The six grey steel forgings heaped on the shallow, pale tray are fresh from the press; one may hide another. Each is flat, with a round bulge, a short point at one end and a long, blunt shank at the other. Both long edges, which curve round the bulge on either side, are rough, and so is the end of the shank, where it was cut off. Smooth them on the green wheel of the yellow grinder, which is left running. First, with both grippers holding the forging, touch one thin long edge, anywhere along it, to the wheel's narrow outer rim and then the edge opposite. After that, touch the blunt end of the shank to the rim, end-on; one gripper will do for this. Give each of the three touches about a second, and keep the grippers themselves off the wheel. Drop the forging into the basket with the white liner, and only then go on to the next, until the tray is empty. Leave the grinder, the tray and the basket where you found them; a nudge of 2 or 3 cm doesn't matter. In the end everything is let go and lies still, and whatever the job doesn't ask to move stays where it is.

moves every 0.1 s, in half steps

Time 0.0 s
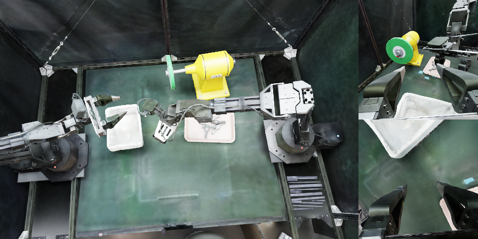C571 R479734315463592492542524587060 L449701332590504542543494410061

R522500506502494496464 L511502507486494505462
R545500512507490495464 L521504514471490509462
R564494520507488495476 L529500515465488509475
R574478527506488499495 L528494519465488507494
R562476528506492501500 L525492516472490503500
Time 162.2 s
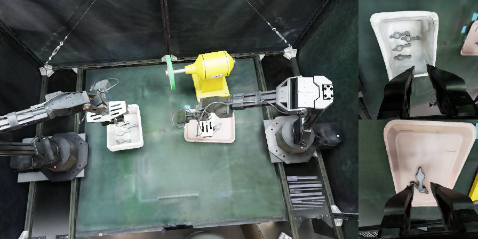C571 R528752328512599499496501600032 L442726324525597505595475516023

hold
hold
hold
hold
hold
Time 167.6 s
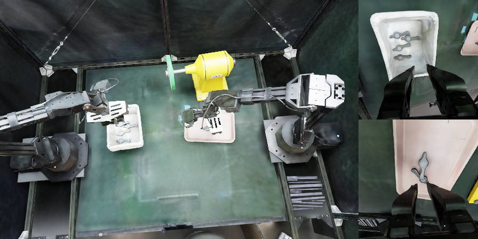C571 R535749328512599490485511598018 L442726324525597505595475516023

hold
hold
hold
hold
hold
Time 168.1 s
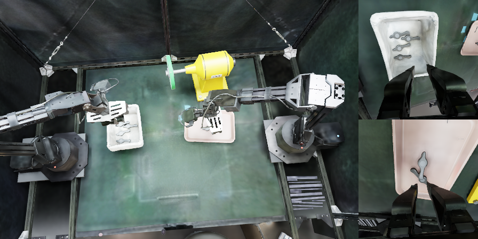C571 R535749329512599490484512598018 L442726324525597505595475516023

hold
hold
hold
hold
hold
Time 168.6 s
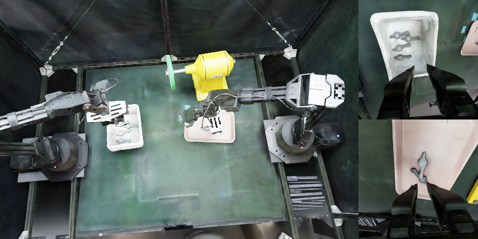C571 R535749329512599490484512598018 L442726324525597505595475516023

hold
hold
hold
hold
hold
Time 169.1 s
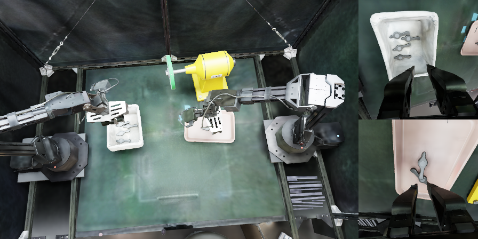C571 R535749329512599490484512598018 L442726324525597505595475516023

hold
hold
hold
hold
hold
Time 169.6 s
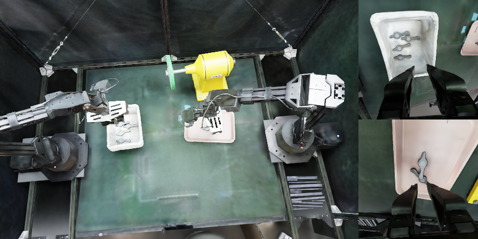C571 R535749329512599490484512598018 L442726324525597505595475516023

hold
hold
hold
hold
hold
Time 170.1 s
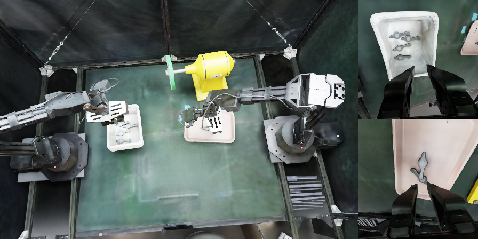C571 R535749329512599490484512598018 L442726324525597505595475516023

hold
hold
hold
hold
hold
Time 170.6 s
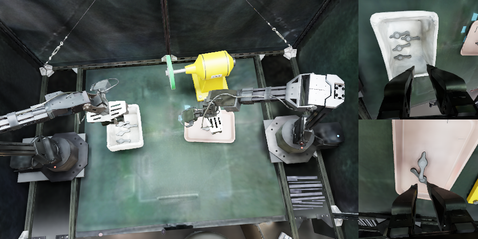C571 R535749329512599490484512598018 L442726324525597505595475516023

hold
hold
hold
hold
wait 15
R500508500500502500500 L500486502500500496500
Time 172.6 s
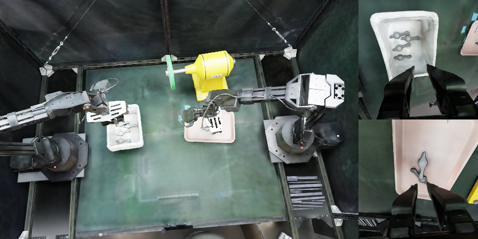C571 R535749329512599490484512598018 L442725324525597505595475516023

R500514500500504500500 L502474502503500494500
R502520500500506500500 L509466507503500484500
R502520500498508500500 L517466512504500476500
R504520500498508500500 L524466520505500470500
R504520500500508498500 L528470523505498470500
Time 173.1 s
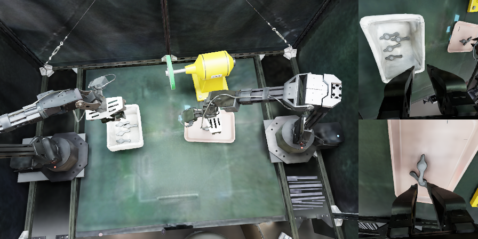C571 R535752329511599489487512598018 L446718326539592507591461515023

R504520498500508498500 L532476525503498470500
R504520498500508500500 L534480525503498472500
R504520498 L536484525503498472500
R504520498 L536484525503498472500
R504520498 L536486527503498472500
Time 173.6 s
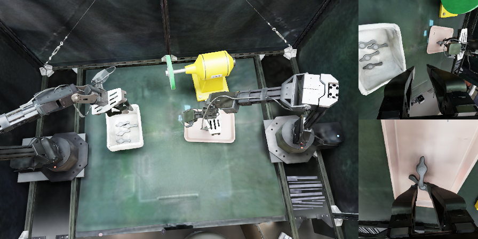C571 R535755329510599489490512599018 L453713331557582510581443513023

R504520498 L532490525502498474500
R504514498 L521496516502498482500
R502508498 L517498514502498482500
R504504498 L517498514502498482500
L513500513500498482500
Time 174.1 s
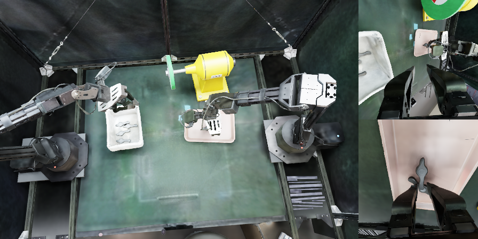C571 R535758329510599489491512599018 L460709335570570512569429511023

L511502511499498484500
L509500511500498482500
L511500509502498482500
L509500511500496478500
L511500509500496476500
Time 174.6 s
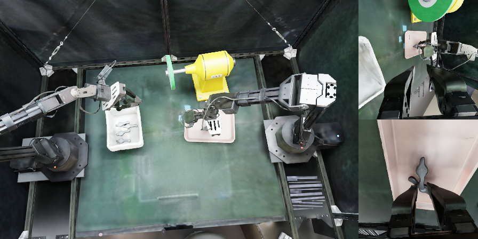C571 R536758328511599489491512599018 L463708337580558513558419509023

L505504509500496482500
R500500500500500500482 L500506504497496492500
R500500500500500500482 L496508502
R500500500500500500486 L496508502
R500500500500500500486 L496508500
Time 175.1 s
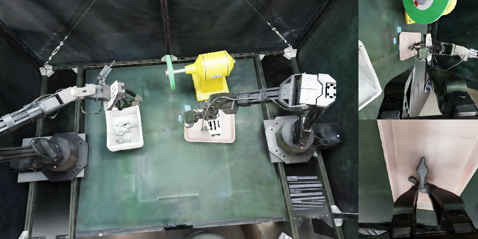C571 R536758328511599489491512599014 L464707338583554514552416511023

R500500500500500500486 L496508500
L496506500
L496506500
hold
hold
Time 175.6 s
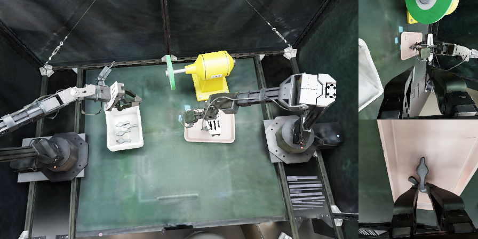C571 R536758328511599489491512599014 L463709338583554514553416511023

hold
hold
hold
hold
hold
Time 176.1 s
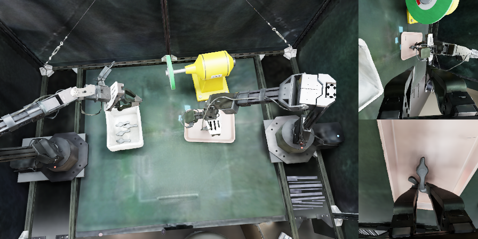C571 R536758328511599489491512599014 L463709338583554514553416511023

hold
hold
hold
R498480502 L516502520501500494500
R496462504 L532504541501500490500
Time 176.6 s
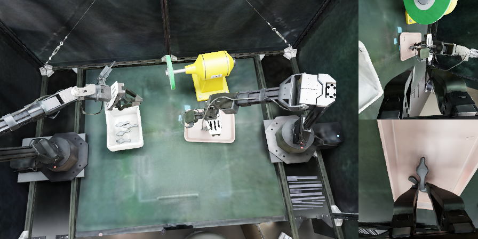C571 R536758328512599489492513599014 L464709339584553513552415510023

R481440514499498506490 L539506554501498486500
R460420524501498514490 L543496554499498484500
R459430526503498514490 L535492539499498486500
R453434530503496514490 L530490527499498488500
R445434535503494514490 L528488519501498488500
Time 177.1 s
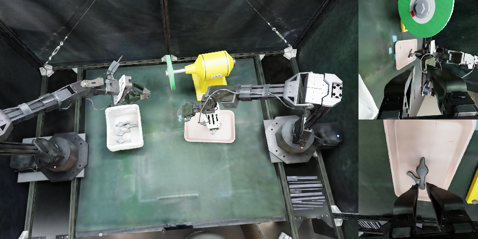C571 R531747332509599488490513599014 L470712347587547514545412510023

R436428542503494516490 L528490519501500486500
R453446532501496512490 L523488514501500490500
R453450532501496510490 L521488510501500490500
R445448535501494510490 L519488510503500488500
R436438542501494512490 L521488508503500486500
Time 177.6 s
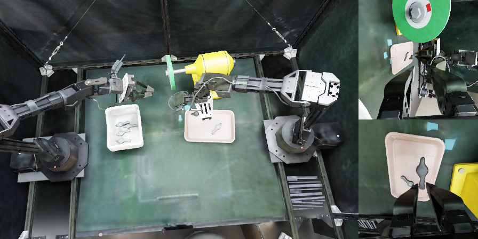C571 R522737339503599489487512598014 L474712350590541516540409509023

R453454532501496510490 L518488504501500490500
R453452534503496510490 L516492501499502490500
R446446537503496512490 L516494501501502490500
R438436542503494514490 L518494500501502488500
R455452532501496510490 L512494499499502490500
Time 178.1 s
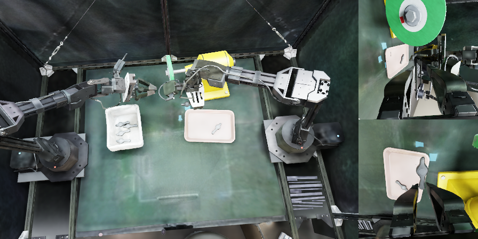C571 R513729345498599489484510598014 L476712352592535517534406508023

R453450532501496512490 L512496497499502490500
R451448532501496512490 L512498495499502490500
R449444535503496512490 L512498495499500490500
R459452530503496510490 L511498495499502492500
R466458525503494512490 L513498493499502492500
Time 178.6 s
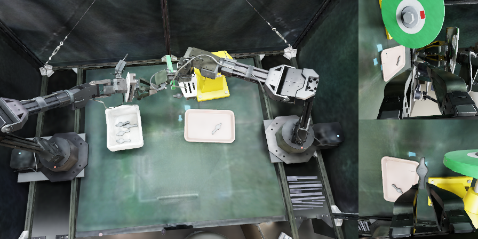C571 R504721352494599489482509598014 L478712353594529517528404508023

R468460521503494512490 L513498491501504490500
R472464518503496512490 L513498491501502490500
R476466516503496512490 L511498489499502492500
R481470510503496510490 L511496489499502494500
R485476509501498508490 L515498489501504490500
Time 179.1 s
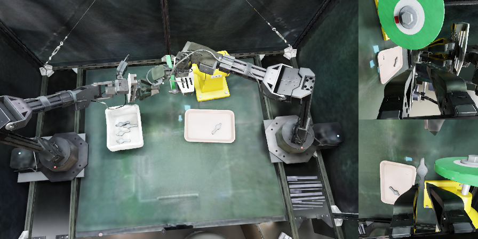C571 R501718354490599490480508598014 L480713353595525518524403508023

R489480505501498506490 L517498492501504488500
R491482505501498506490 L515498489499504488500
R492482503501498506490 L515498491499502488500
R491480505501498506490 L519498492501502486500
R493484505 L517496490501504488500
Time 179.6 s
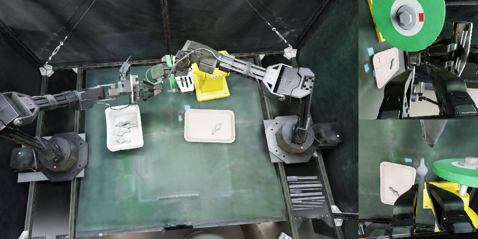C571 R500717355488599490479508597014 L482713354597518518517402507023

R496488504 L511496487499504492500
R498492502 L505494488
R500496500 L503494490
L505494488
L505494490
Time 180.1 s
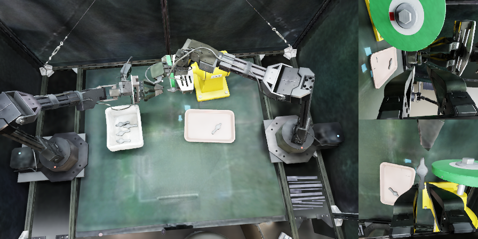C571 R499716355487599490479507597014 L483713353597516517515401507023

L503496492
L503496494
hold
hold
hold
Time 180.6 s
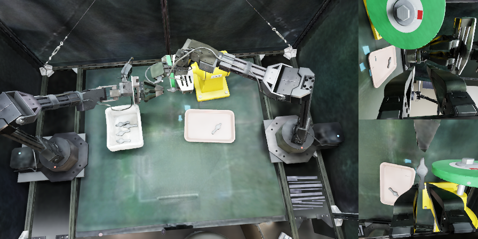C571 R499716355487599490479507597014 L483713352598515516514401507023

hold
hold
hold
hold
hold
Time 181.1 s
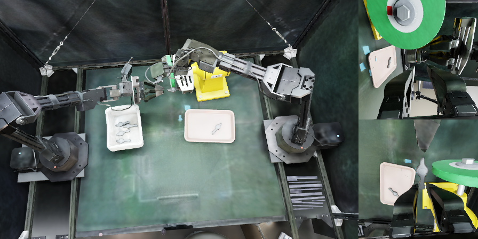C571 R499716355487599490478507597014 L483713352598515516514401507023

hold
hold
hold
hold
hold
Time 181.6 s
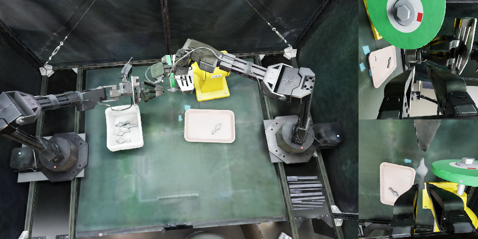C571 R499716355487599490478507597014 L483713352598515516514401507023

hold
hold
hold
hold
hold
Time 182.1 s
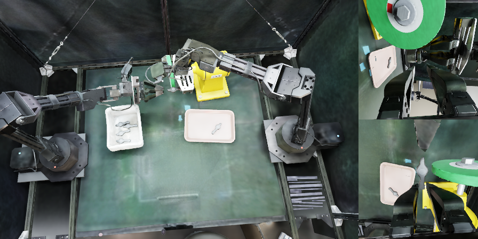C571 R499716355487599490478507597014 L483713352598515516514401507023

hold
hold
hold
hold
hold
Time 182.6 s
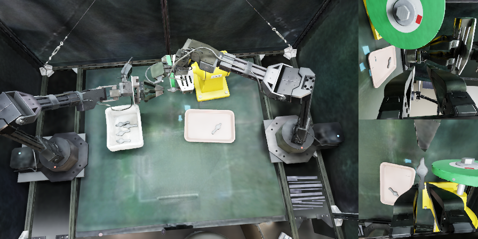C571 R499716355487599490478507597014 L483713352598515516514401507023

hold
hold
hold
hold
hold
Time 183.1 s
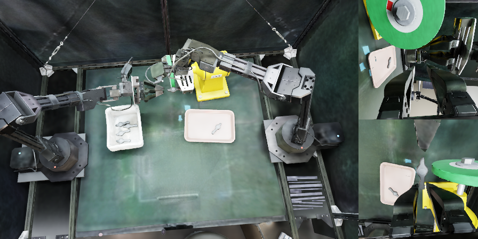C571 R499716355487599490478507597014 L483713352598515516514401507023

hold
hold
hold
hold
hold
L512504499504500502500
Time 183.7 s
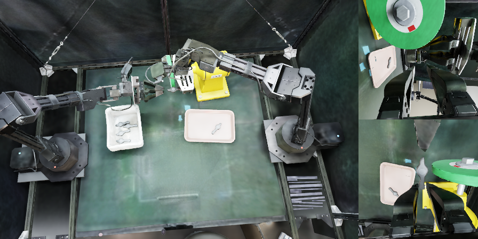C571 R499716355487599490478507597014 L484713352597515516514401507023

L526508500507498507500
L536508505508498505500
L537504509506498503500
L529502511
L519496512
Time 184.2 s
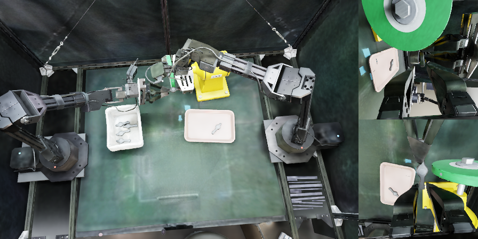C571 R499716355487599490478507597014 L489715352597518518517402504023

L511494509
L507494509
L507494509
L507494509502500498477
L503496506502500500477
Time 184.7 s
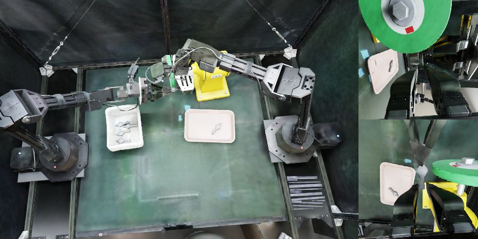C571 R499716355487599490478507597014 L490715352597517518517401503010

L502498504500500500489
L500500502500500500492
L500500502500500500492
L500500502500500500493
R498502504498500498490 L499500506498502498493
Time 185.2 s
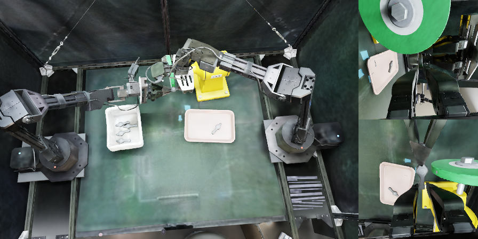C571 R500716355487599490479507597014 L490714353597517518517401503008

R497500508494500495490 L499500512496502498492
R495504514492500495490 L497502516494502495493
R491508515492500495490 L494508520492500497493
R491510511494500495490 L495510514
R491510511 L495508514
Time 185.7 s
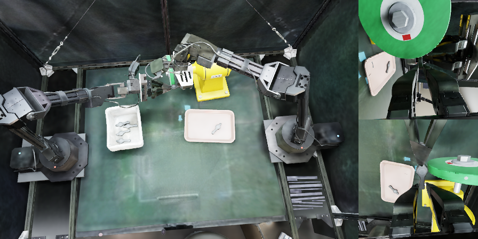C571 R500715358490599487480511597014 L490714355598514516514401506008

R491510513 L495510514
R491510511 L495508514
R491508505 L495508508
R491508507 L495506510
R491506507 L495504508
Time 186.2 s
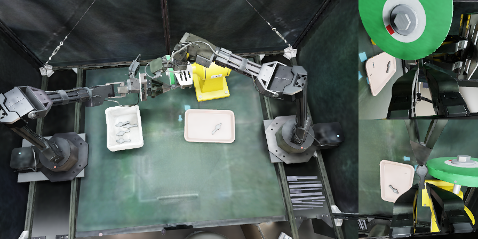C571 R500716358491599486480512597014 L490715356598515515514401506008

R491506507 L495506508
R491506507 L495504510
R493506507 L495504508
R491504507 L495504508
R491504507 L495504508
R491504507 L497502508
R491506507 L497502508
R491504507 L495502508
R491504507 L495502508
R494492495512500505490 L499490494512498501493
R495482484524498506490 L502478482522498504493
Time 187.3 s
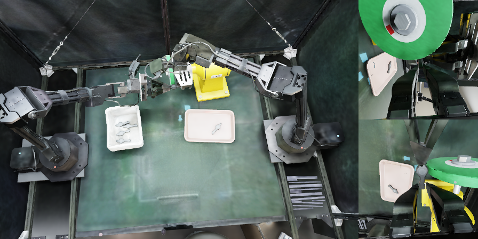C571 R500716359491599488479509597014 L490715356598515516515401503008

R494454495535500509490 L499450492534498505493
R493430505541500510490 L496430504538498505493
R491424527543500508490 L494422524542502506493
R490426547545500508490 L494426544544502506493
R487440555545500510490 L491438549546502506493
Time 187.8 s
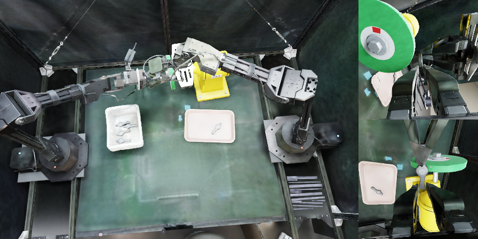C571 R498704365486597518480479596014 L489703362596516521521405475008

R487452551545498510490 L492450547546502504493
R488466541545498510490 L494462540546502504493
R489476531545498510490 L495472532546502506493
R494488526545500508490 L498484524546502506493
R494492522546500506490 L500488518544502506493
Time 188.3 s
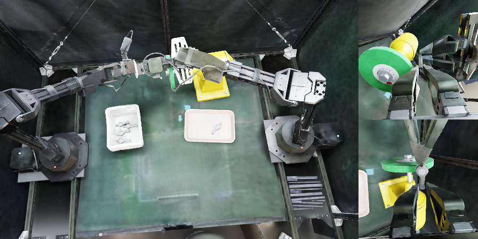C571 R496699374479585549482447583014 L487698371596513526526421445008

R496496518546498506490 L501490514544502506493
R497496516546498506490 L501492512544502506493
R497498514546498506490 L503494510544502504493
R497500514546498506490 L503494508544502504493
R497504514546498506490 L501498508544502506493
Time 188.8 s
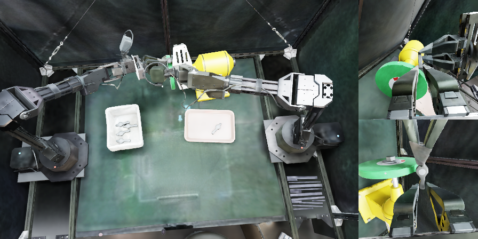C571 R496699379475563574486422561014 L486698375595509529529445422008

R495506510546496506490 L501500506542502506493
R497508508546496504490 L502502504542502504493
R497510506546498504490 L502506500542504504493
R496512500532498501490 L503506494526502502493
R496518500518498500490 L501512494510502501493
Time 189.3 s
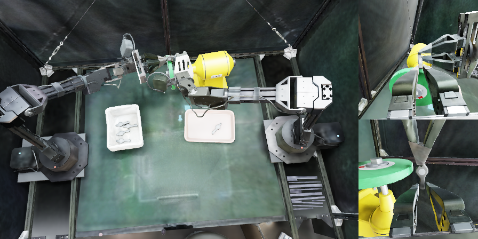C571 R496699381472538588491408538014 L486699377595504530530471409008

R494526497508498497490 L501518492
R494524497506498497490 L501516492
R494520495 L499512490
R494514495 L499508490
R494514495 L499508488
